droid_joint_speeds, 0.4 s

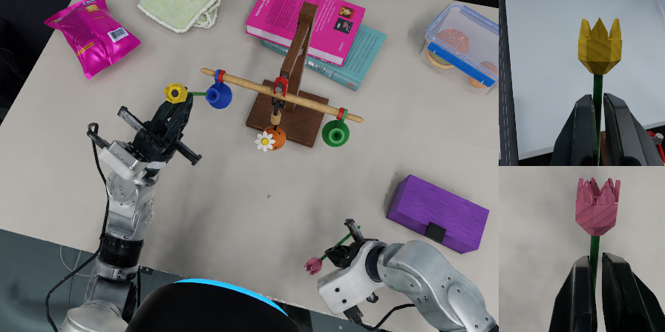R joints -22 -76 23 -31 -6 -14 64, 202 -120 82, 11 45 -88, 61 68 42, 5. L joints -19 20 7 -12 -28 -27 -29, 307 132 303, 54 -44 72, -42 -88 -22, 5. Camera 88 -9 693, 36 9 -93, 25 -97 0

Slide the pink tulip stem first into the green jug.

[0.30, 0.13, -0.24, -0.02, 0.21, 0.03, -0.44, 0.97, 0.00, 0.00, 0.00, 0.00, 0.00, 0.00, 0.00, 0.97]
